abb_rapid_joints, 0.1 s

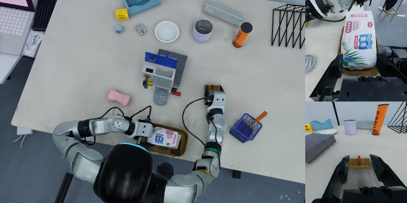R joints -36 -30 16 45 37 -7 15, 437 -198 30, 95 24 -20, 24 -97 -3, 48. L joints -32 53 -45 -41 -39 43 -25, 173 -19 61, 5 -81 -59, -100 -6 0, 60. Camera -1 -63 1130, 27 8 -96, 26 -96 0
T_ROB_R: MoveAbsJ [-35.8,-30.4,16.4,45.3,37.1,-6.6,15.2], vmax, fine, tool0;
T_ROB_R: g_MoveTo 48.3;
T_ROB_L: MoveAbsJ [-32.1,52.7,-44.5,-41.3,-39.0,42.8,-24.5], vmax, fine, tool0;
T_ROB_L: g_MoveTo 60.0;

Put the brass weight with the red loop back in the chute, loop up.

T_ROB_R: MoveAbsJ [-37.4,-29.2,16.5,49.2,36.4,-8.5,16.1], vmax, fine, tool0;
T_ROB_R: g_MoveTo 7.1;
T_ROB_L: MoveAbsJ [-31.4,52.3,-46.3,-39.0,-36.5,40.3,-25.6], vmax, fine, tool0;
T_ROB_L: g_MoveTo 47.1;
